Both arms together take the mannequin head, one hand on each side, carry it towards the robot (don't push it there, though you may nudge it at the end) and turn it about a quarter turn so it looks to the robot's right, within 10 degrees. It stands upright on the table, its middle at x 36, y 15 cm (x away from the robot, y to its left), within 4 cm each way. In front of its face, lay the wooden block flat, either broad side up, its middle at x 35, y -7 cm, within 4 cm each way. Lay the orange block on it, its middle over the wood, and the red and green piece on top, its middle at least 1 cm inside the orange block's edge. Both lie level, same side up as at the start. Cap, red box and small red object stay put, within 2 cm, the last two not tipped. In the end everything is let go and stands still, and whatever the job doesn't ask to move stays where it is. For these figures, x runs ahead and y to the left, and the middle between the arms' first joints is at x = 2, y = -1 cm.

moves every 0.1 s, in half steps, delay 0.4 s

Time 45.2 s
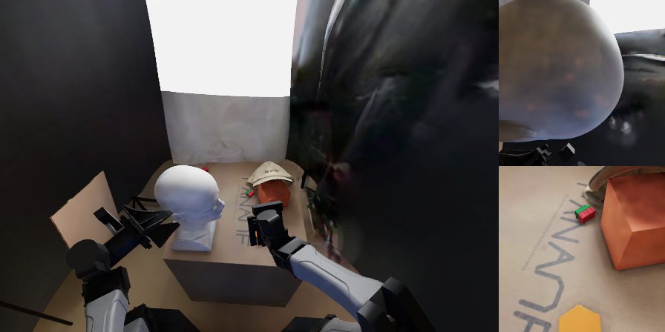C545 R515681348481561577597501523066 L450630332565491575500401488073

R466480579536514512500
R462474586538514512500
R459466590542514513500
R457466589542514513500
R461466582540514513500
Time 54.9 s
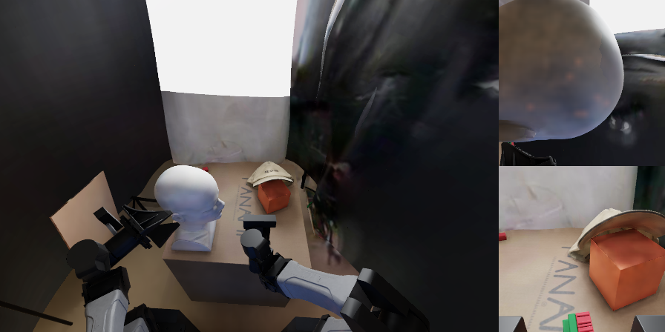C545 R509673349497526596600502503024 L450630332565491575500401488073

R522520459503506499490
R521516467502506501490
R517510474502506501490
R516508476
R516510476
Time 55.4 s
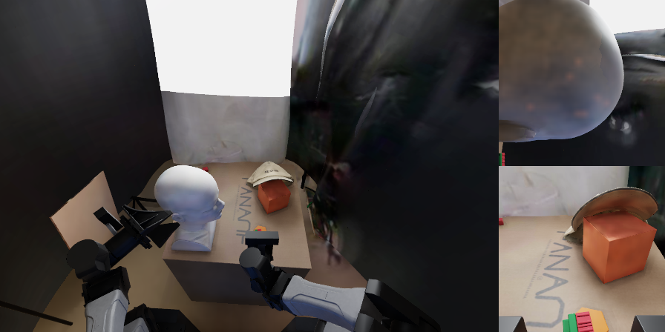C545 R511678340499527596600500501024 L450630332565491575500401488073

R516512476
R514506483502504501490
R509498492504504501490
R508496494
R508496494
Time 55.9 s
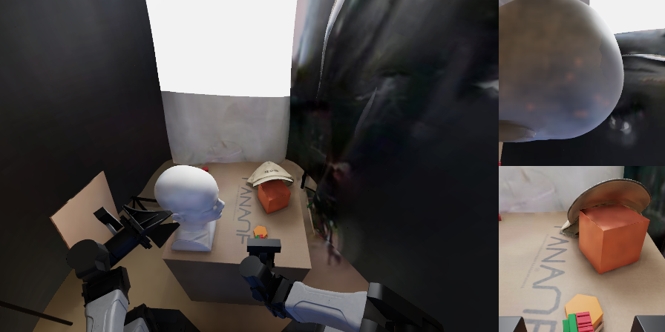C545 R512680336500527596600500500024 L450630332565491575500401488073

R508496494
R506496494
R506498494
R506496494
R506498494
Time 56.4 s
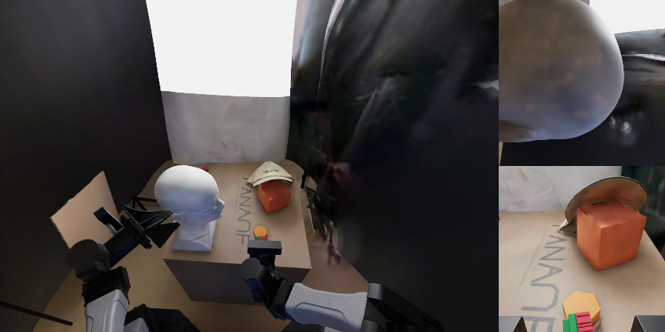C545 R513680335501527596600500499024 L450630332565491575500401488073

R506498494
R506498494
R506498494
R506498494
R506498496
R503496497
R500496500
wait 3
R498494518
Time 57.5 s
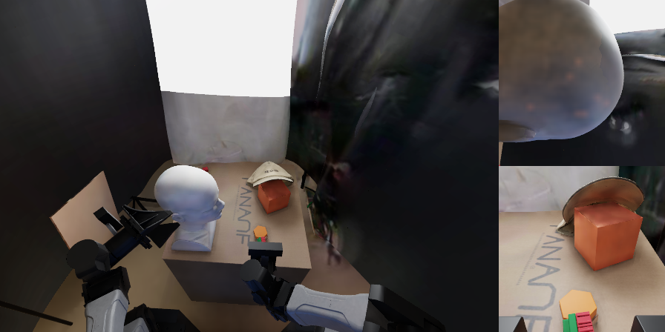C545 R514680335502526596600500498024 L450630332565491575500401488073

R500490538
R499488563
R495486580
R483492581502494501490
R476498576503490503490
R480520550502490501490
R486530531501490498490
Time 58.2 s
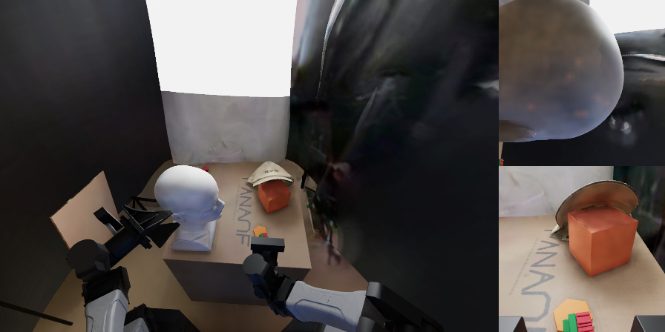C545 R516680339505526596600501495024 L450630332565491575500401488073

R488528517501492498490
R493526510501494498490
R500526506
R501526504
R500526506
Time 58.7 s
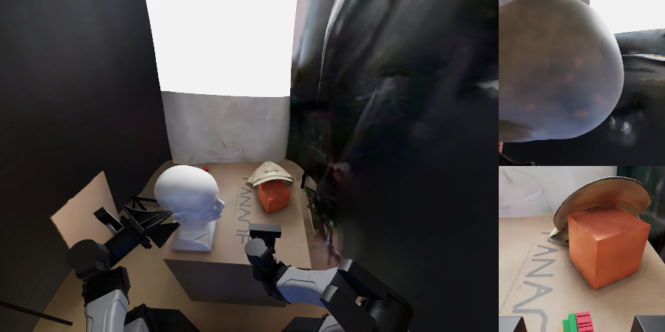C545 R515683349505526596600501495024 L450630332565491575500401488073

R500526506
R501522504
R499510504501496498490
R496506505
R497506503
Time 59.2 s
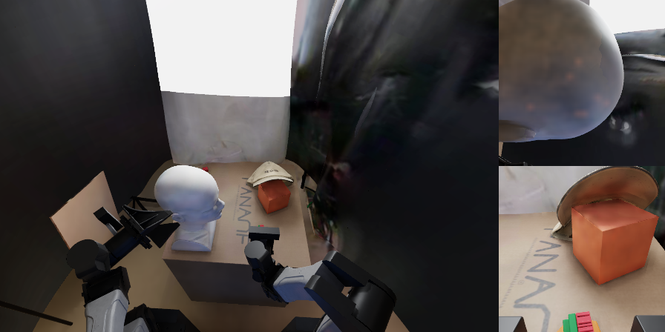C545 R514687350503525597600502496024 L450630332565491575500401488073

R499508504497496497490
R499508504497496497490
R499508504497496497490
R499508504497496495490
R499508504497496495490
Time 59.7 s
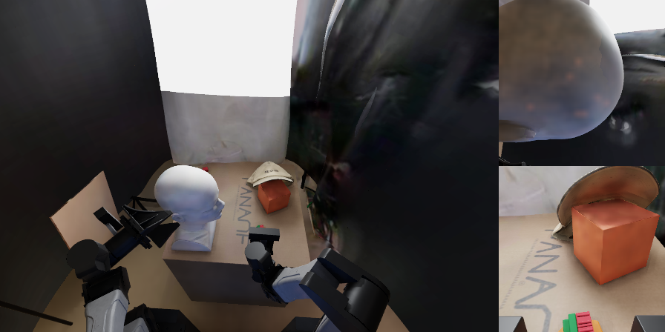C545 R513688350503524597600503496024 L450630332565491575500401488073

R499508504497496495490
R499508504497496495490
R499508504497496497490
R499508504497496497490
R501508503
R501508503
R503508503
R503508503
R503506503497498495524
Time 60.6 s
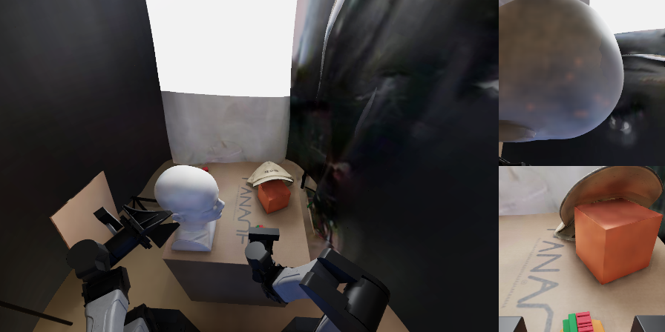C545 R513688350502524597600503498024 L450630332565491575500401488073

R503506503497498495524
R503504503497498495523
R503504503
R503490497
R502474488
R501464471
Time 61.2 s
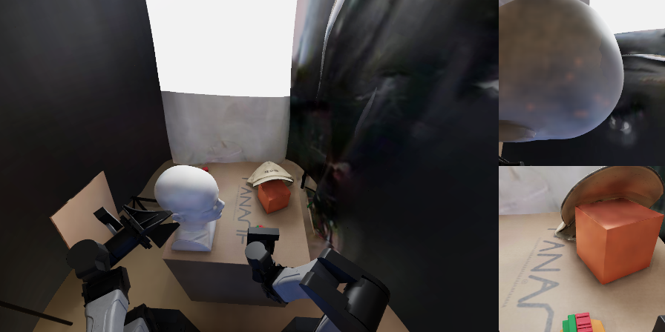C545 R513688350501525597600503498046 L450630332565491575500401488073

R501462456
R503478438496502494500
R509498425492504491500
R519512422489506488500
R524514426489506488500
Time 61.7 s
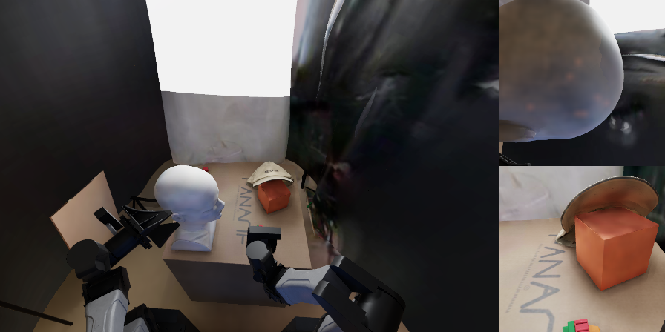C545 R513683349500523597600504499048 L450630332565491575500401488073

R527514450491508489500
R526512458494508492500
R523512461495508490500
R517508461496506492500
R513502466497506495500
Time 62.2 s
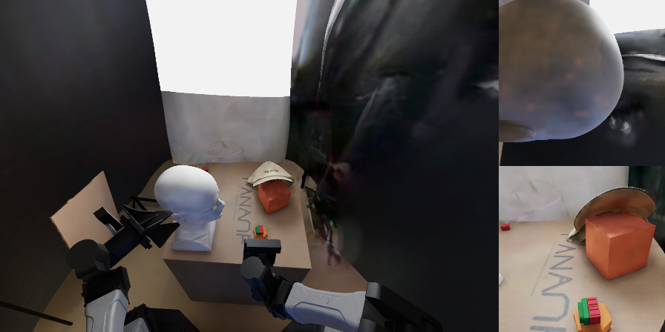C545 R510677336497523597600504502048 L450630332565491575500401488073

R514498475497506495500
R511494478499506497500
R505488483
R501484484
R501486490
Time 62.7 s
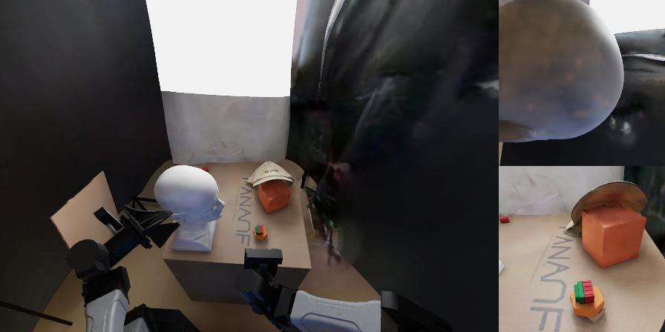C545 R511678329499525597600502501048 L450630332565491575500401488073

R506492496
R509498499
R506498500
R506498500
R506498500
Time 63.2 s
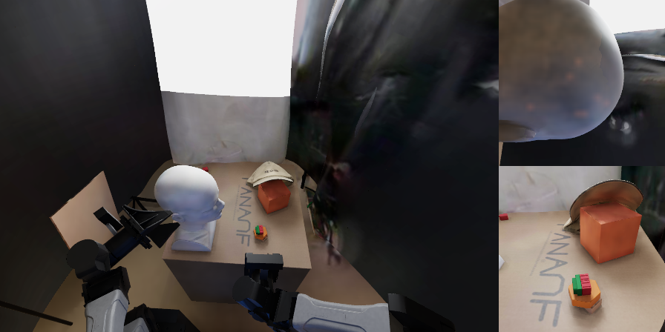C545 R512678325500526597600501500048 L450630332565491575500401488073

R506498500
R506498500
R506498500
R506498500
R504500499
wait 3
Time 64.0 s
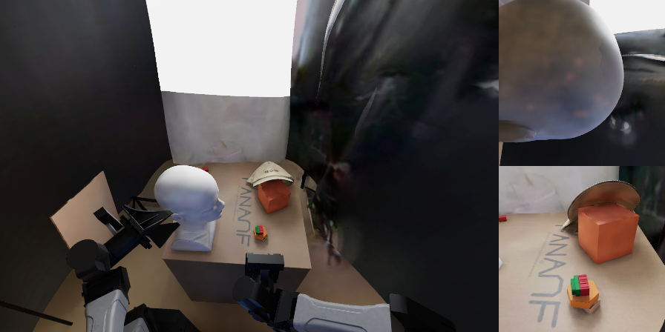C545 R512677325501525597600502499048 L450630332565491575500401488073

hold
hold
hold
hold
hold
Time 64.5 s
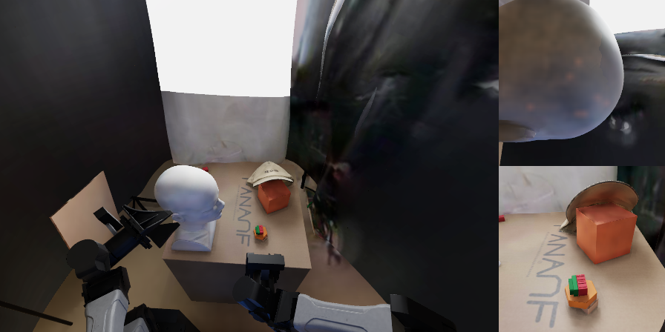C545 R513677325501525597600502498048 L450630332565491575500401488073

hold
hold
hold
hold
hold
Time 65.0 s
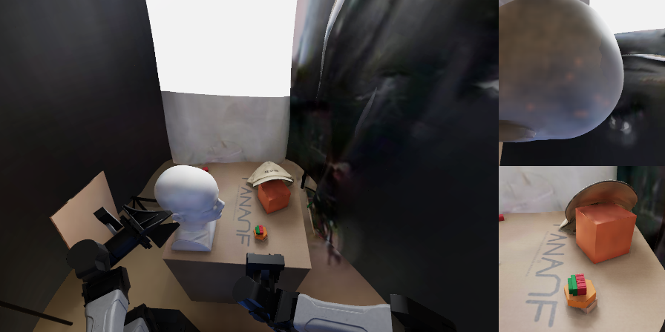C545 R513677325501525597600501498048 L450630332565491575500401488073

hold
hold
hold
hold
hold
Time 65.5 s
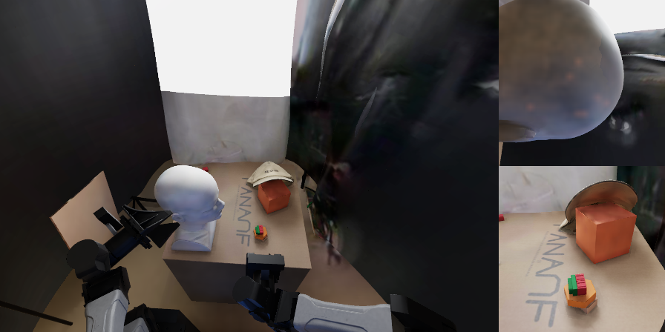C545 R513677325501525597600501498048 L450630332565491575500401488073

done
